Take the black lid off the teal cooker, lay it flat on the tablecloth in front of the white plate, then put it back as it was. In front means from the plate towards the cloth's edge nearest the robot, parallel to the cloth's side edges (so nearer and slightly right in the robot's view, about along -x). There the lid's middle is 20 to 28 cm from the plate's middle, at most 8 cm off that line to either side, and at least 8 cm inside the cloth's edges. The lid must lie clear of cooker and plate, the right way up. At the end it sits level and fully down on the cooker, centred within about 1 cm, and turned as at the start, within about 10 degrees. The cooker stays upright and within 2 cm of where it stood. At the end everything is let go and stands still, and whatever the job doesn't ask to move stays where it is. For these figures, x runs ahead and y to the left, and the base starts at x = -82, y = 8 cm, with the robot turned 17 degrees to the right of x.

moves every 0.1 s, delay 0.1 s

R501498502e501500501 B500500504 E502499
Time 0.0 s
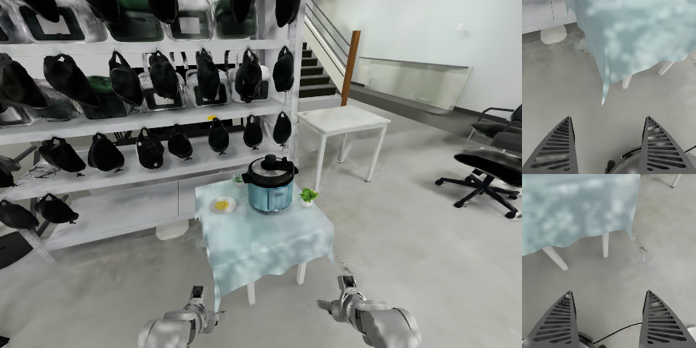C533 R568712352503585553600496501119e555610231 L449717346499587549600502499119e439610229 E500533

R503494510502500500500e506501504
R505488521503500500500e512502508
R509480531505500500500e518503513
R514474539506499500500e523503517
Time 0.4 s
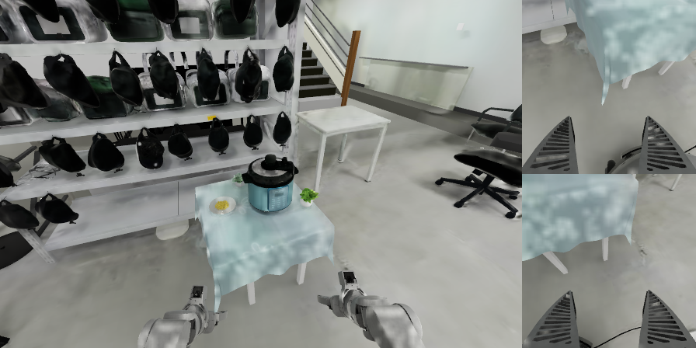C533 R569708359503583556600497500119e559611234 L449717346499587549600502499119e439610229 E500533

R518468545507499499500e528502521
R521461551508500499500e532500524
R525456554509501499500e536497527
R529450555509501499500e539494530
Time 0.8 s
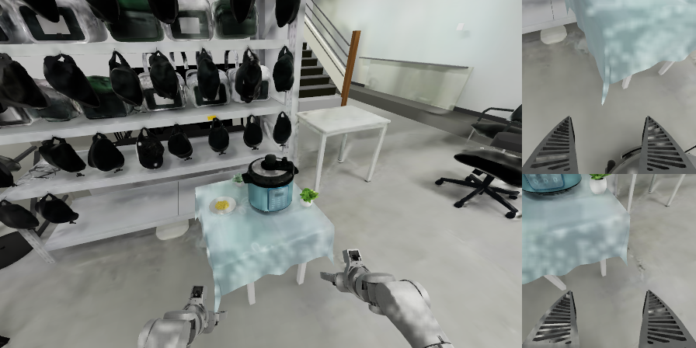C533 R576694377502577564600498500119e571610243 L449717346499587549600502499119e439610229 E500533

R533445554508501499500e541490532
R537441552508502499500e542486533
R540438550508503498500e542482532
R542435546507503498500e542478531
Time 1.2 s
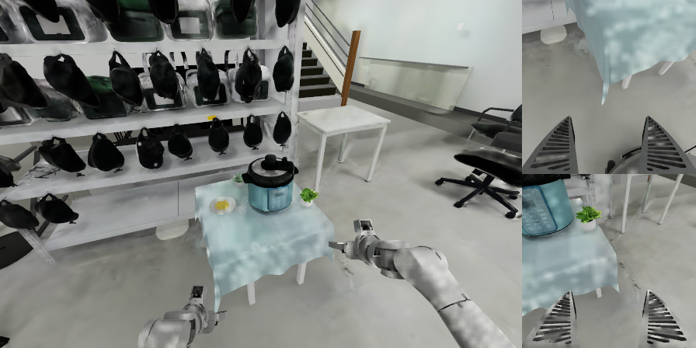C533 R588672397504570571600498497119e587605255 L449717346499587549600502499119e439610229 E500533

R544433541506504499500e542474530
R545432536506505499500e540471527
R546433530505506498500e537469523
R545435525505506498500e534468520
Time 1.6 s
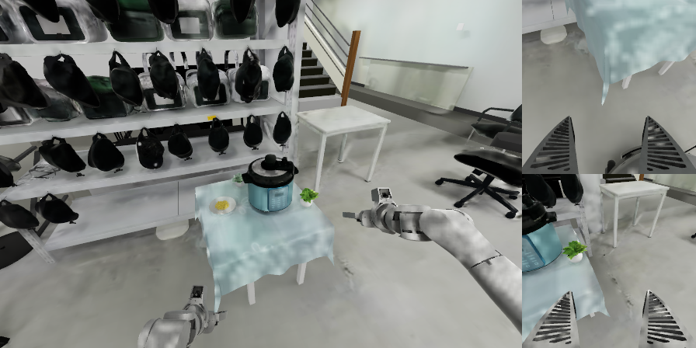C533 R603647410508565575600499490119e602595265 L449717346499587549600502499119e439610229 E500533

R544437520504506499500e531468516
R541442514503506499500e528468513
R537447510503506499500e524471510
R533454507503506500500e519475506
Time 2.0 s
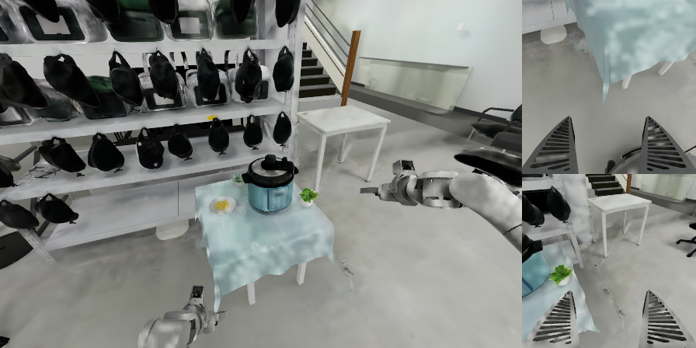C533 R618625416514562577598500482119e613584270 L449717346499587549600502499119e439610229 E500533

R527463504502505500500e515479505
R520473502501503499500e511484503
R512483502501502499500e507490502
R506493501e503496501
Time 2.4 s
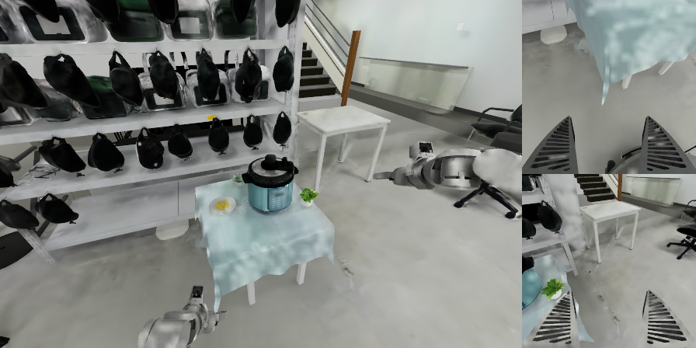C533 R625614417518560578597500478119e618577272 L449717346499587549600502499119e439610229 E500533

R502498500
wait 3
B503504504
B505508507
B508512509
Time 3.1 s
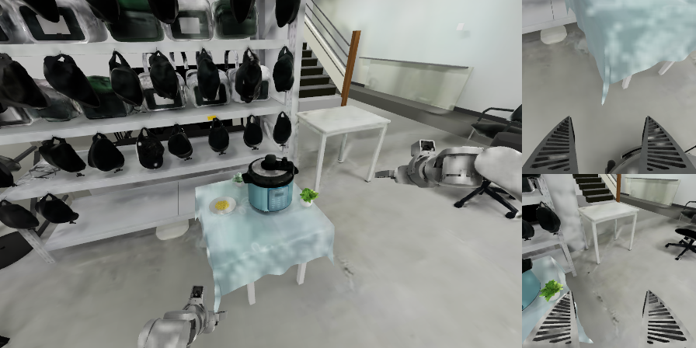C533 R625614417518560578597500478119e617576273 L448717346499587549600502500119e438610229 E500533

B510516510
B512518511
B512518511
B513518511
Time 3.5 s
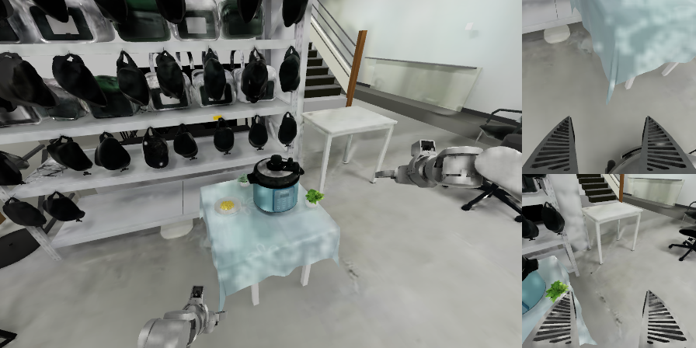C532 R623610422518560578598500478119e616573277 L447714350499587549600502500119e437606233 E500533

B513518511
B513518511
B513518511
B512519511
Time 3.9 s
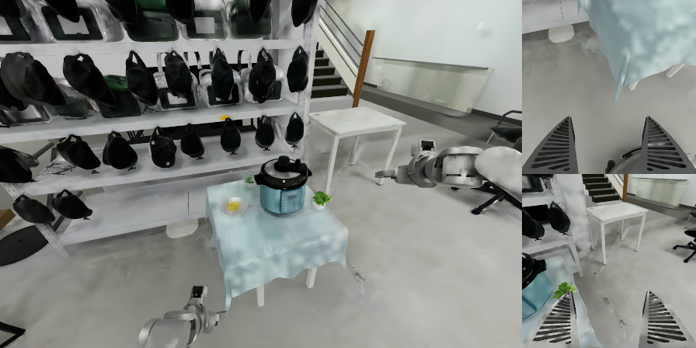C532 R622607426518560578598500478119e616570280 L446710353499587549600502500119e436603236 E500533

B512519511
B512519511
B512518511
B513518511
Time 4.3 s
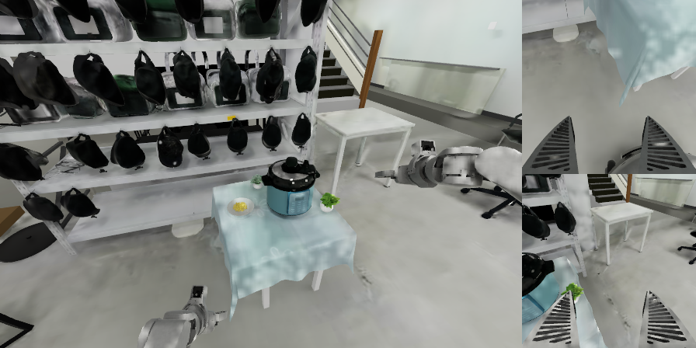C533 R624613422517560578598500479119e618575276 L448716348498587549600502501119e440609231 E500533

B513518511
B513518511
B513518511
B512518511
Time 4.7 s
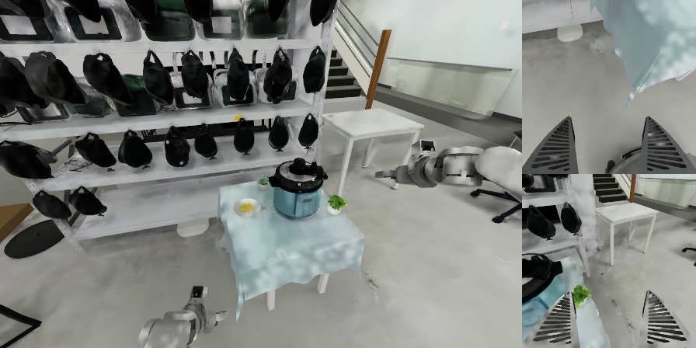C532 R623614419517560578598500479119e618576274 L447717345498587549600502501119e439610228 E500533

B512518510
B512518511
B513518511
B513518511
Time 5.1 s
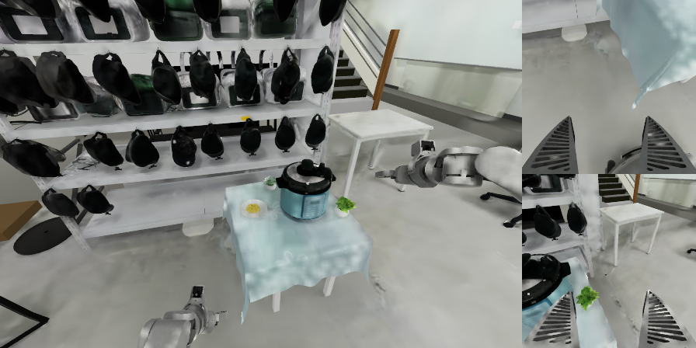C533 R624619417517560578598500479119e618581272 L448722343498587549600502501119e439615227 E500533

B513518511
B513518511
B512518511
B512518511
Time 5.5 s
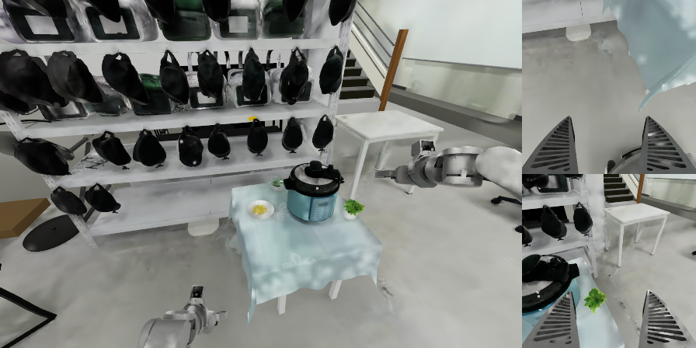C533 R620614415518560578597500478119e613577270 L444718343499587549600502500119e434610226 E500533

B512518511
B513518511
B513518510
B513518511
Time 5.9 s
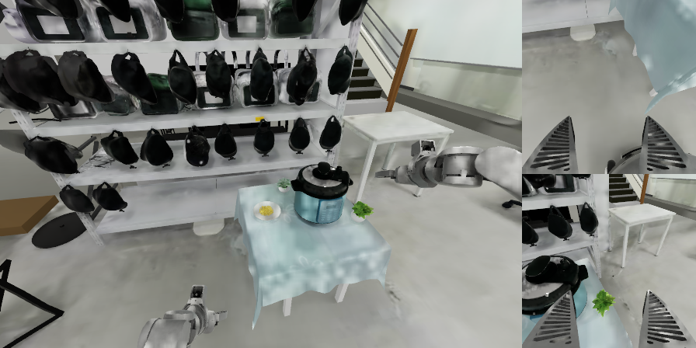C533 R623612417518560578597500477119e615575272 L446715346499587549600502500119e436608229 E500533

B513518511
B513518511
B513518511
B513518511
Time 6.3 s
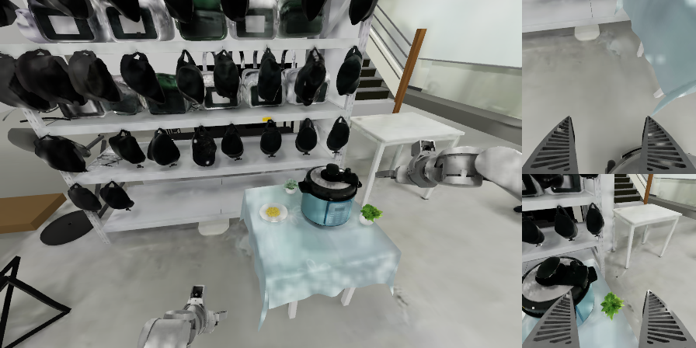C533 R624614418518560578598500478119e617576273 L448717346499587549600502500119e438610229 E500533

B512518511
B512518511
B512518511
B513518511
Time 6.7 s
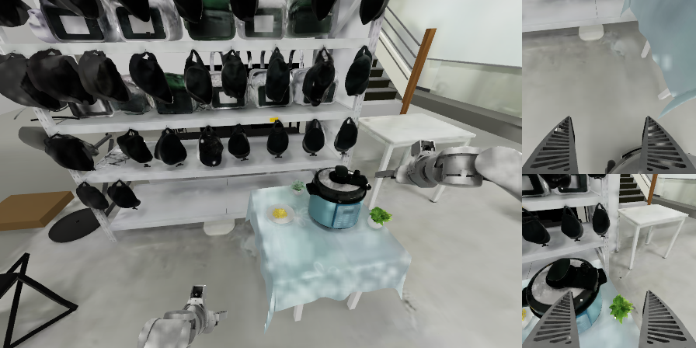C533 R621618420518560578598500478119e614581274 L444722347499587549600502500119e435614231 E500533

B513518510
B513518511
B513518511
B513518511
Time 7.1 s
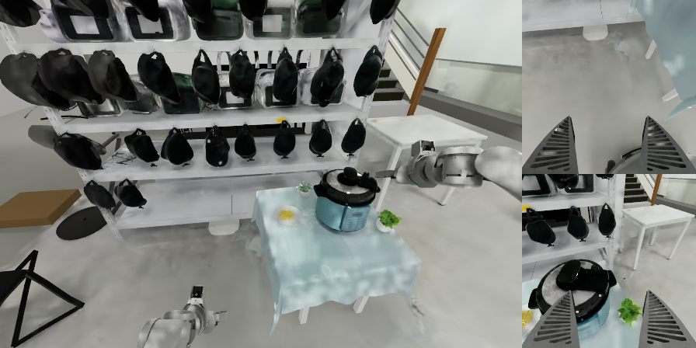C532 R626613419518560578597500477119e618575274 L449716348499587549600502500119e439609231 E500533

B513518511
B513518511
B513518511
B512518511
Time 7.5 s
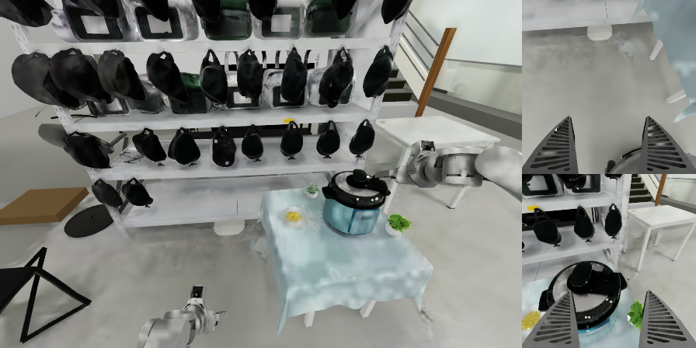C533 R623614418518560578598500478119e617577272 L447717345498587549600502500119e438610228 E500533

B512518511
B512518511
B513518510
B510514507
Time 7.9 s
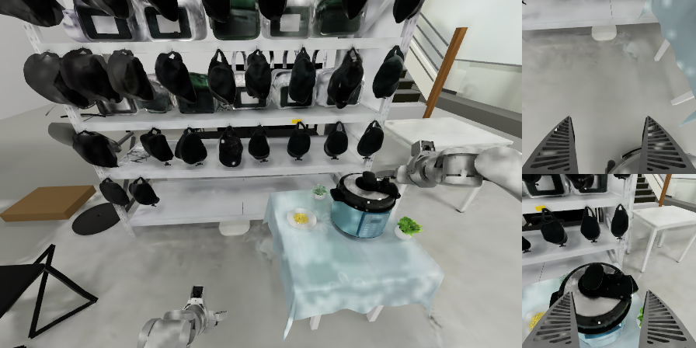C532 R623615417518560578597500477119e616578272 L447719345499587549600502500119e437611229 E500533

B508509504
B505505502
hold
hold
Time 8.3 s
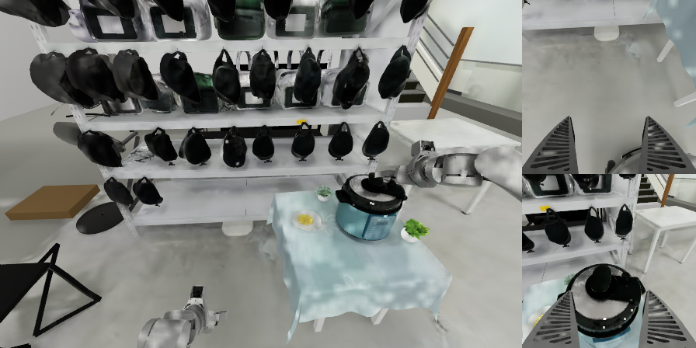C533 R627613420518560578597500477119e619576275 L450717348499587549600502500119e440609232 E500533

hold
hold
R500503505499501501473
R499507510498502501473
R498513520497503501488
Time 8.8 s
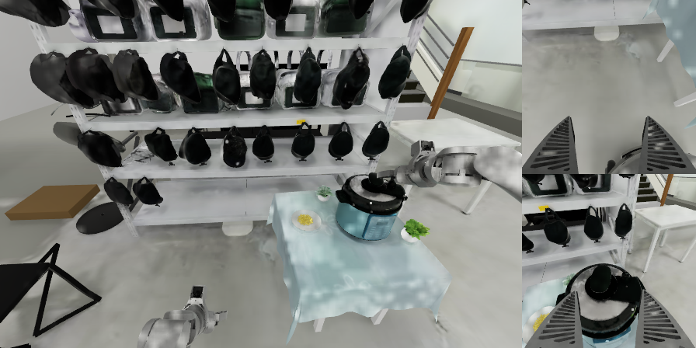C533 R627615421519562577597501476089e617576279 L450717348499587549600502500119e440609232 E500533

R498517529496504501500
R496518536495505502500
R494517539495506503500
R494517539496505503500
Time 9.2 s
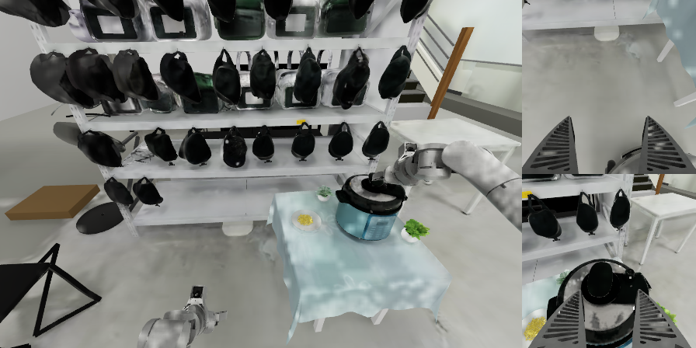C533 R627626433523568570595500468090e606575293 L450717348499587549600502500119e440609232 E500533

R495517537496504502500
R498512530498502502500
R499507524
R503506516
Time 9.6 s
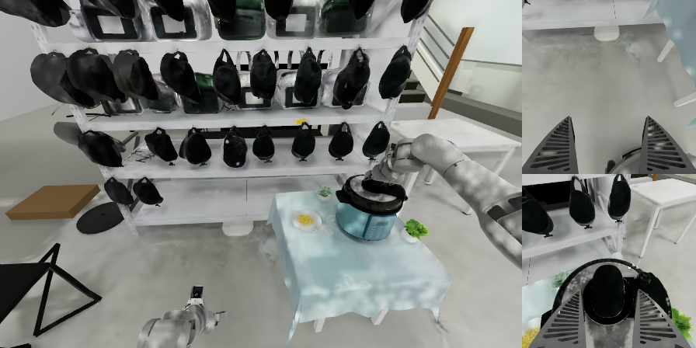C533 R627634444524571566594501466090e594568307 L450717348499587549600502500119e440609232 E500533

R502504511
R500500507
R499498503
R500498502
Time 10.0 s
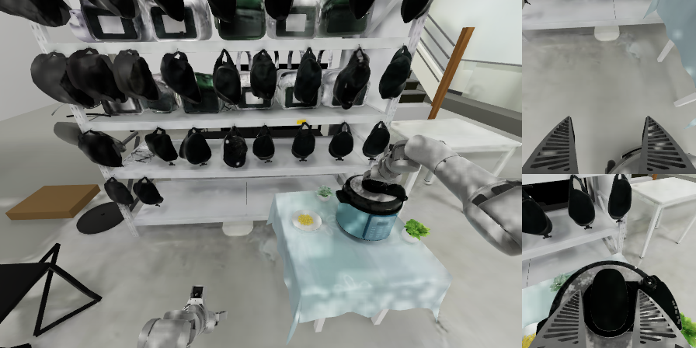C533 R627635446524571566594501465090e590565311 L450717348499587549600502500119e440609232 E500533

hold
hold
hold
hold
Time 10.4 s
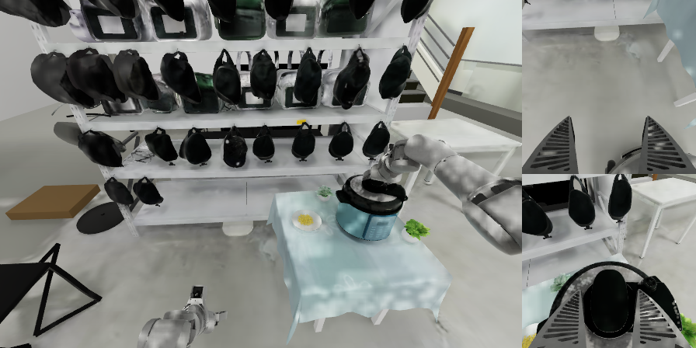C533 R627635447524571566594501465090e590565311 L450717348499587549600502500119e440609232 E500533

hold
hold
R500500500500500499460
R500500500500500500460
R500500500500500500468
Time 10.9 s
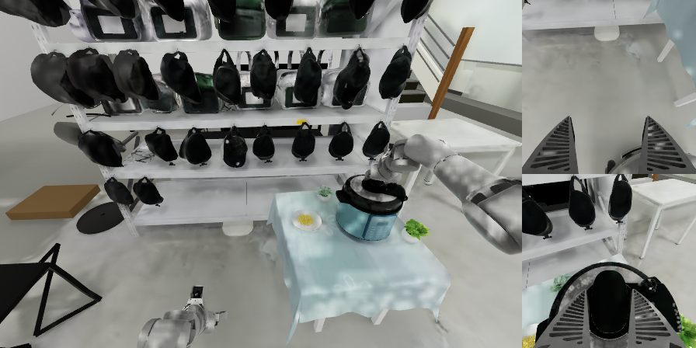C533 R627634447524571566594501465063e590565311 L450717348499587549600502500119e440609232 E500533

R499501499500500500477
R499501499500500500477
R499501499500500500477
hold
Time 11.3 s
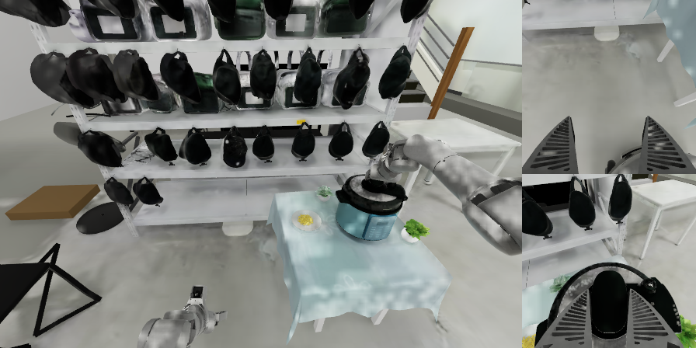C533 R627634447524571567594500466063e590565311 L450717348499587549600502500119e440609232 E500533

hold
hold
hold
R500499501500502500490
R500498502500504500490
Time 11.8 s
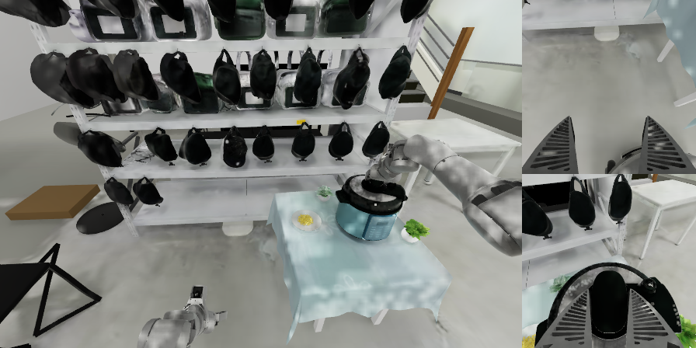C533 R627634447525571566594500465063e589565311 L450717348499587549600502500119e440609232 E500533

R501498502500507500490
R501498502500510500490
R500498502500509500490
R499498502500507500490
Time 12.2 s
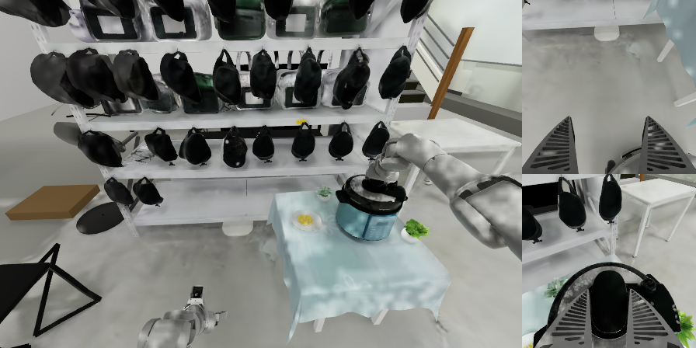C533 R628634447532571563589500454064e584564313 L450717348499587549600502500119e440609232 E500533

R500493502501505501490
R500489501501504501490
R501485502
R501482503
